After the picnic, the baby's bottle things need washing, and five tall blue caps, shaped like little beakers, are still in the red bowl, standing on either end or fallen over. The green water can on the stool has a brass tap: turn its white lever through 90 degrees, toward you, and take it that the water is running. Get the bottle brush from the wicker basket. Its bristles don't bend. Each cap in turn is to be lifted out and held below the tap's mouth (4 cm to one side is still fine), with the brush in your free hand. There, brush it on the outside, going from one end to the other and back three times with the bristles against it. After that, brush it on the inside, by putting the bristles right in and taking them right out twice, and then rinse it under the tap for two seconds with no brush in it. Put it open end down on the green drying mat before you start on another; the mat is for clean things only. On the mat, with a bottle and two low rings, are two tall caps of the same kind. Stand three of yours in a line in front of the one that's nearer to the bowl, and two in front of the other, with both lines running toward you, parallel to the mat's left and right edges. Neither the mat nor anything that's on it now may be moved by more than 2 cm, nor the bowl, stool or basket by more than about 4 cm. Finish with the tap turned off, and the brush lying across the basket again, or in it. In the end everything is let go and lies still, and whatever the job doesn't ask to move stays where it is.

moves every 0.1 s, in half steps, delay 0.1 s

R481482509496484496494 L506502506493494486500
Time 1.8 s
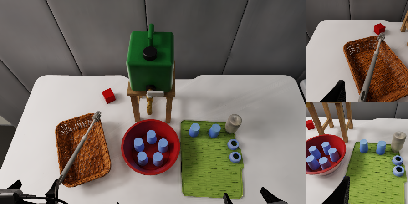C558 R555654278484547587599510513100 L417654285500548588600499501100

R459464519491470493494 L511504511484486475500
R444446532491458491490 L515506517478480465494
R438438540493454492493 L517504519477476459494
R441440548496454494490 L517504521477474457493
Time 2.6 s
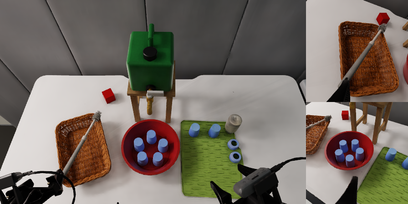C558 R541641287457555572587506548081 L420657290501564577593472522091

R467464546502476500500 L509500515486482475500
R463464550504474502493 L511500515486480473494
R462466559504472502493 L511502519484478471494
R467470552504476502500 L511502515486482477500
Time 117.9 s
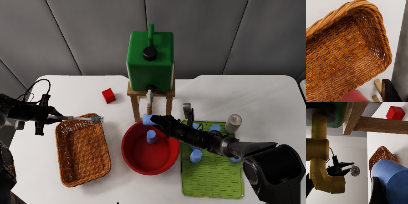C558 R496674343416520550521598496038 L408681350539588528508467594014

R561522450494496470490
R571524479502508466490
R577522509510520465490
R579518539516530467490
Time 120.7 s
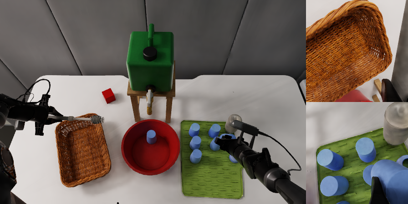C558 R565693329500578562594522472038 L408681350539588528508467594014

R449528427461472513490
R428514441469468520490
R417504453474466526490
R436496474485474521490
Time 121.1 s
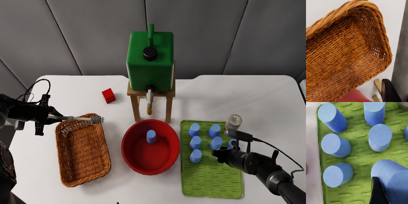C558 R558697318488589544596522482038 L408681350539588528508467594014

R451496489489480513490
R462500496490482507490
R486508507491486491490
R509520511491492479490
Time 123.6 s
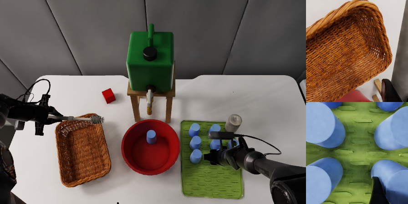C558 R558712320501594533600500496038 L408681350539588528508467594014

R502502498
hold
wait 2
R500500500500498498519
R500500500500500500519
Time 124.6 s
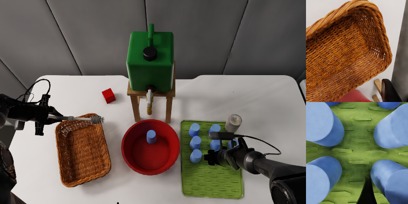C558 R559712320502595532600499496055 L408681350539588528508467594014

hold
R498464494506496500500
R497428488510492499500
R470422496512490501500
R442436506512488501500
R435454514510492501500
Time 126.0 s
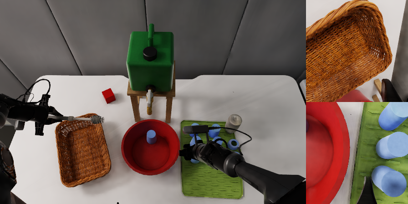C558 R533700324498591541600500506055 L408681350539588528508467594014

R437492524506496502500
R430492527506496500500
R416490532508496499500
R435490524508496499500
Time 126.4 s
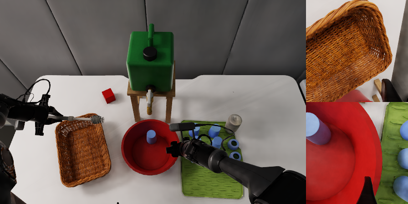C558 R522700328496590544600500508055 L408681350539588528508467594014

R437492524506496500500
R431492525506496500500
R426492527506496502500
R437490522506496502500
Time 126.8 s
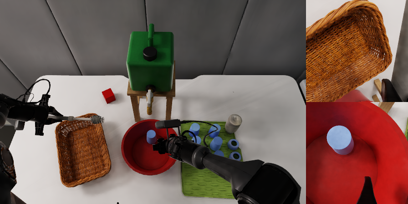C558 R510700331495589546599500511055 L408681350539588528508467594014

R449490519506498502500
R457492517506498500500
R461492517506498500500
R467492516
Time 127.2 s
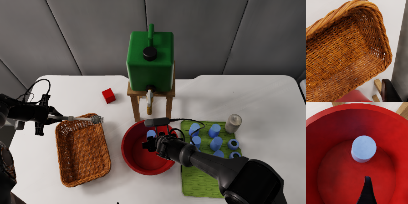C558 R502699333494588547599501512055 L408681350539588528508467594014

R471490514
R477490512
R479490509504498500500
R479492509
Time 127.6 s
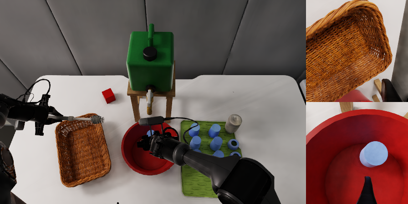C558 R498699335494587548599500513055 L408681350539588528508467594014

R479492511
R481490511
R486490507
R492492505
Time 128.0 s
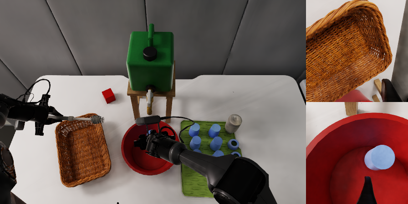C558 R495699336494587549599499513055 L408681350539588528508467594014

R494492504
R496492504
R496492504
R496492504
R496492504
R496494502
R498496502
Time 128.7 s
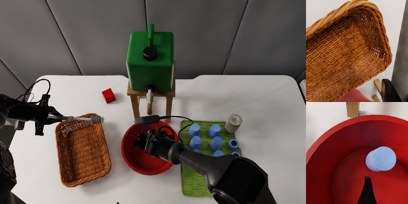C558 R494699336494587549599499513055 L408681350539588528508467594014

hold
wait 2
R497524516
R496550530
R496554530
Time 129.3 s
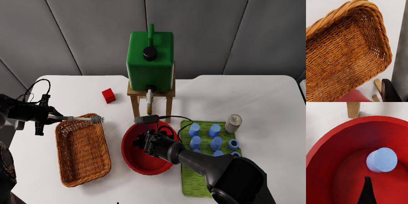C558 R494700337494587549599499513055 L408681350539588528508467594014

R498554532
R496550534
R494546534
R496542530
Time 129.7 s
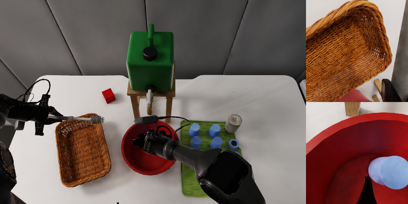C558 R494708341495587549599498513055 L408681350539588528508467594014

R497528522
R497516514
R499506508
R498502506
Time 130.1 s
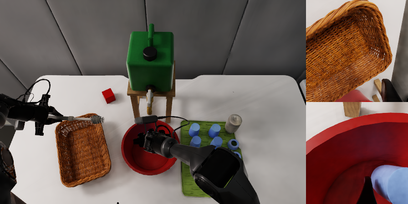C558 R493714344495587549599498513055 L408681350539588528508467594014

R500502506502498504460
R500502506502498504460
R500504504502500502460
R504504498500500500464
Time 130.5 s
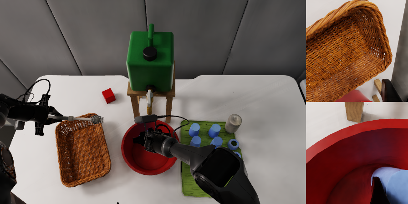C558 R492713345493586550599500514037 L408681350539588528508467594014

R506506496498500498464
R504504496498500498464
R505478482
R506452468
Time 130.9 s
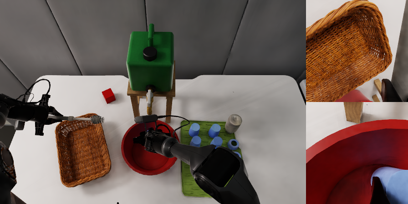C558 R492713345493586550599500513037 L408681350539588528508467594014

R506440462
R498444462499500518490
R494460462496498532490
R490484475497500544490
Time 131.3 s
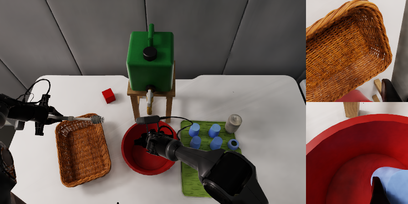C558 R494707340491587549599503513037 L408681350539588528508467594014

R488494493499502550490
R488494505503506552490
R491488509506508554490
R491474517507510554490
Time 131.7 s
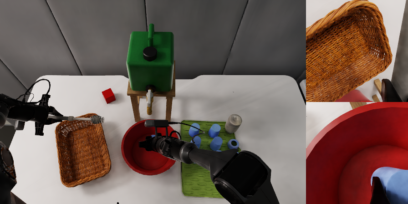C558 R494708337471583547596527511037 L408681350539588528508467594014

R493462522511512553490
R496450528513512551490
R498442530513514551490
R498436530511512549490 L529504510496498498490
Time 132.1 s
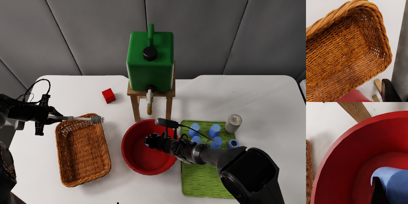C558 R494706339453571552585552505037 L408681350539588528508467594014

R496432526509510550490 L557506520492498497490
R495442518508506538490 L557508520492498497490
R495440514508504538490 L562510522490496497490
R497436512507504540490 L566512522490496497490
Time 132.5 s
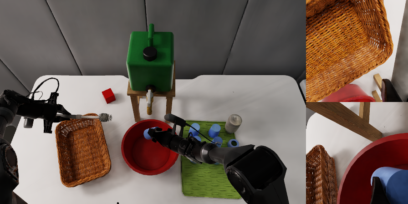C558 R495699343443559558573569502037 L415681351541588525508469595014

R497442510506504534490 L553512521490496499490
R497438508504502536490 L561512518490496499490
R496432506503500540490 L567512518490496499490
R496440504502500534490 L557512516492496499490
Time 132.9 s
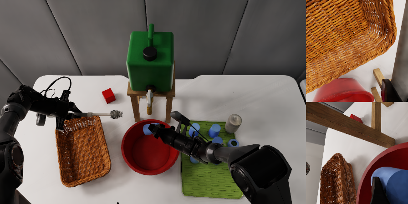C558 R495692345434546560557582500037 L427682354542588521506474596014

R496438500502498534490 L559512514492496499490
R498440498502496534490 L557510512492496501490
R500440498500496534490 L557510510492496501490
R498452498502496524490 L537508510494496500490
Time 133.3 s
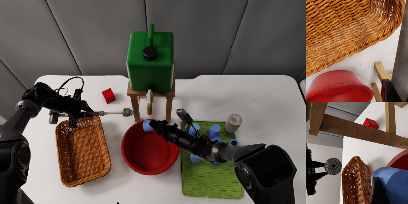C558 R495686345428536560544590499037 L436683355543589518505478597014

R496458496501496520490 L529508508
R498462496501496518490 L527508508496498500490
R500462496501496518490 L528508506
R500462496503496516490 L524508506
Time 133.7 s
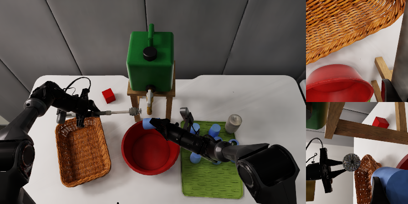C558 R496681344423528558532595497037 L443683355543589516504481598014

R498464496503496514490 L520508507496498502490
R498468496503496512490 L516508507
R498468496503498512490 L516508507
R498470496503498512490 L516508505498498500490
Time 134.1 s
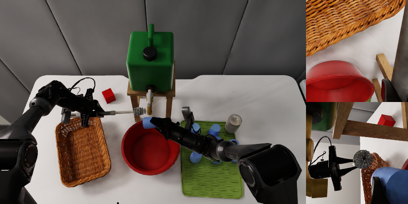C558 R496678344421524557526596496037 L446684355543589514504483598014

R498470498503498510490 L514506507
R500474500505498508490 L509506507
R500478500504498506490 L505506508
R498480500504498504490 L503506508
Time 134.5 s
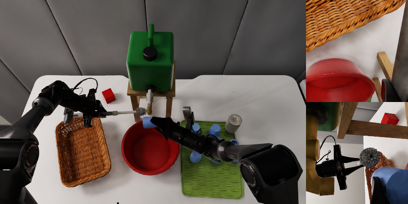C558 R496677343420521556523597495037 L448684355543589514504483598014

R498480500 L503504508
R498482500 L502504504
R498484502 L500502502
R498488502
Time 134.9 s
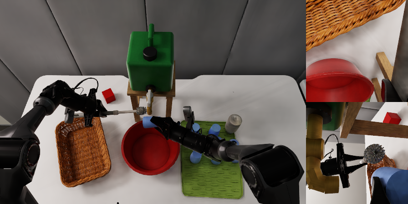C558 R496676343419520555522598496037 L449684356543589514503483599014

R500492502
R500494502
R498496502
hold
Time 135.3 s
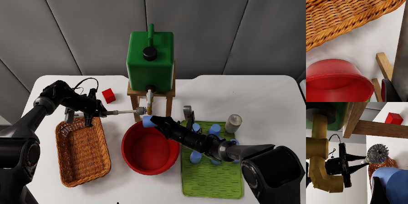C558 R496675343419519556521598497037 L449685356543589514503483599014

hold
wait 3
L502498496498506502490
L503498492500512504490
L531492488498510504490
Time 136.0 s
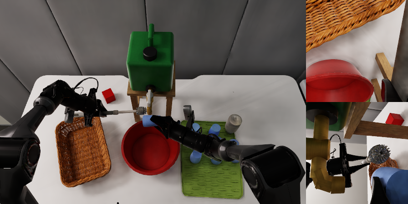C558 R496674343419519556521598497037 L449684357543589514504483598014

L561488484498508502490
L571484483
L577482485
L579478487
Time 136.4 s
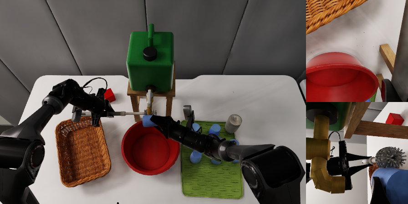C558 R496674343419519556521598497037 L456684355542590512508483598014

L571480487
L546486491
L518492495
L474500502
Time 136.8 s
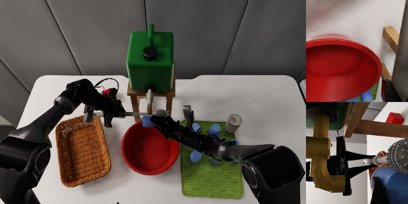C558 R495674343419519555521598498037 L467681353542590511508484598014

L442506506
L432510506
L422512503
L422514501
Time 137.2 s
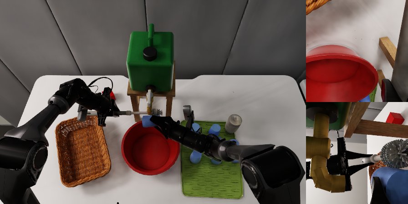C558 R495674343419519555521598498037 L460683355541590513508483598014

L424514499
L481504489
L537494482
L571490477494502496490
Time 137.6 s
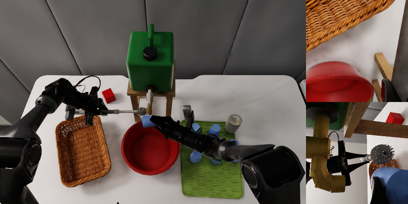C558 R495674343419519555521598498037 L450683357541590514508481598014

L583486479
L583480483
L571480487
L544484493
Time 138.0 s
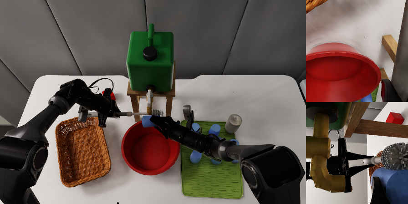C558 R495674343419519555521598498037 L464682354542590511508484598014

L518490497
L474500504
L442508506
L432510506
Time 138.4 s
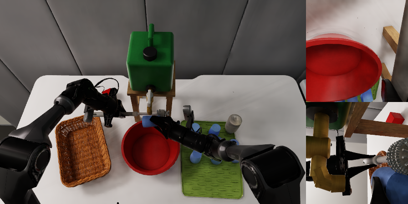C558 R495674343419519555521598498037 L466681354542590511508484598014

L422514503
L422516501
L424516497
L481506489
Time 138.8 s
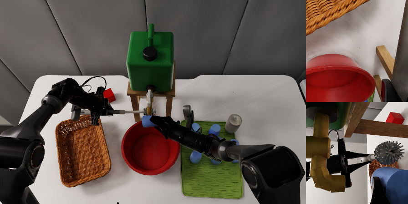C558 R495674343419519555521598498037 L453683357541590514507481598014

L537496482
L571490477
L583486479
L583480485
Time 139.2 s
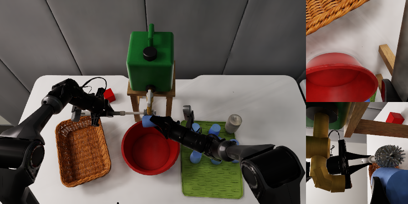C558 R495674343419519555521598498037 L457683355542590512508483598014

L571480489
L544484493
L518492495
L474502502
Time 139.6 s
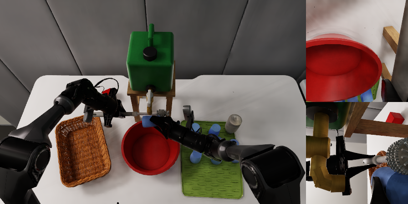C558 R495674343419519555521598498037 L467681353542590511508485598014

L442508508
L432512506
L422514503
L422516501
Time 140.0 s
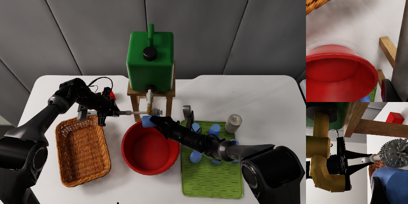C558 R495674343419519555521598498037 L460682355541590513508483598014

L428514499
L439512494498496496490
L447514489496490496490
L452518469496492496490
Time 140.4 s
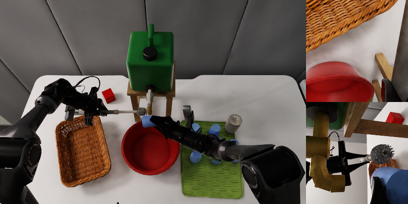C558 R495674343419519555521598498037 L448684357541590514506482598014

L453518455
L466512446
L481508447
L524494462
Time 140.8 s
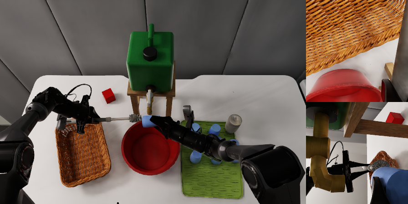C558 R495674343419519555521598498037 L441688350541590512503485599014

L557484478
L565480490
L574480491
L578480491
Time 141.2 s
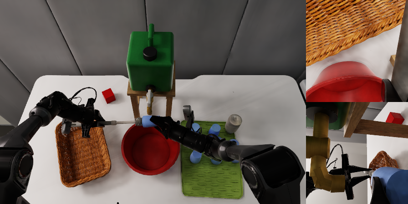C558 R495674343419519555521598498037 L447687346542590513504484599014

L566480492
L540484495
L514490499
L472498504
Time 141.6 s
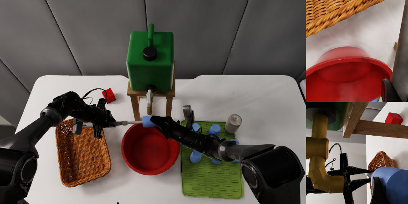C558 R495675343419520555522598497037 L458685345542590513503485599014

L440504506
L432508504
L424512499
L422516497
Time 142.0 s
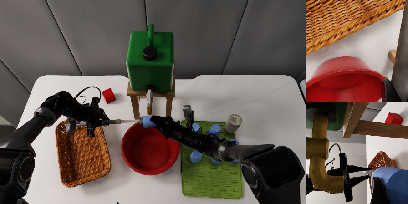C558 R495675343419520555522598497037 L450686347540590516504481598015

L428516495
L485506489496500496490
L543496483494502496490
L571492481494502494490
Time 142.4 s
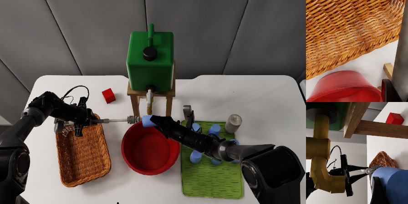C558 R495674343419519555521598498037 L441687348540590517503481598014

L581486483496500496490
L579482487
L572480491
L542482497
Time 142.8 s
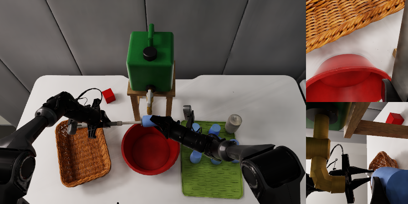C558 R495674343419519555521598497037 L453686345542590513504485599014

L516488501
L472498504
L442504506
L432506504
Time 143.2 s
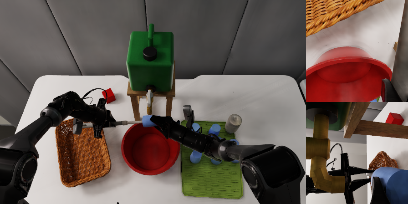C558 R495674343419519555521598497037 L457685346542590513503484599014

L432510498
L442510496
L449510493
L457512491
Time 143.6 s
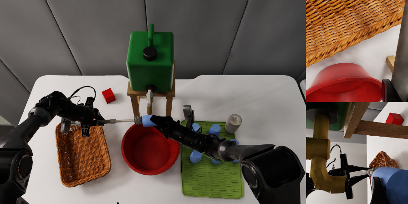C558 R495674343419519555521598497037 L445686348540590517503481598014

L467512488494502496490
L481510487494502496490
L487510487494502496490
L487508489496502496490
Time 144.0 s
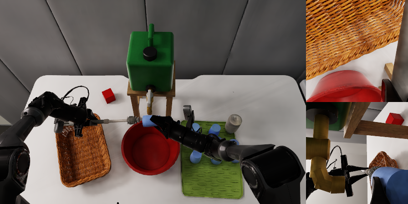C558 R495674343419519555521598497037 L440687348540590516503481598014

L485508489496502496490
L485508489496502496490
L485508489494500496490
L487508489494500496490
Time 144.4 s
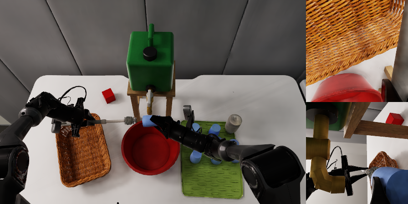C558 R495674343419519555521598497037 L437688348540590516503481598014

L493506488494500496490
L497502490
L501502490
L501502490
